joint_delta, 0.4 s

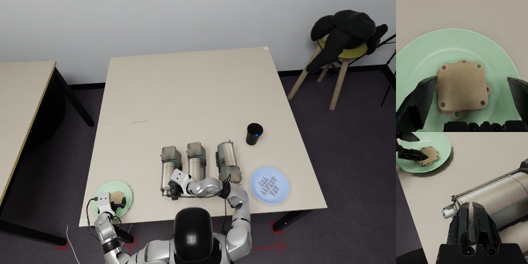R joints -75 -24 37 -14 93 62 -32, 274 105 172, 41 73 -55, 87 -49 -1, 4. L joints 7 54 40 -2 -32 50 -36, 263 375 57, 79 -2 -61, -1 -100 3, 82. Camera -86 -8 1174, 52 -2 -85, -7 -100 -2

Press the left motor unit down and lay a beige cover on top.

R501511504504488488492499 L508509506508505502500500
